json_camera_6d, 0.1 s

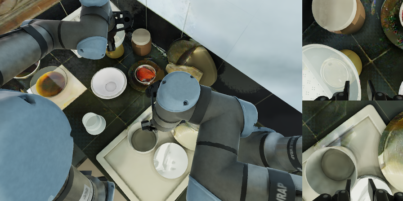R 33 97 615, -6 38 92, 98 -15 12, 30. L -168 -247 770, -5 11 99, 16 98 -10, 30. Camera 759, 1 -38 -93
{"right": {"position": [0.033, 0.097, 0.615], "rotation": [-0.181, -0.914, 0.363, 0.982, -0.146, 0.122], "gripper": 0.030}, "left": {"position": [-0.168, -0.247, 0.770], "rotation": [0.985, -0.158, 0.069, 0.164, 0.981, -0.100], "gripper": 0.030}}

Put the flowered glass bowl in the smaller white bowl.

{"right": {"position": [0.033, 0.097, 0.615], "rotation": [-0.181, -0.914, 0.363, 0.982, -0.146, 0.122], "gripper": 0.030}, "left": {"position": [-0.169, -0.246, 0.775], "rotation": [0.985, -0.158, 0.070, 0.165, 0.980, -0.107], "gripper": 0.000}}
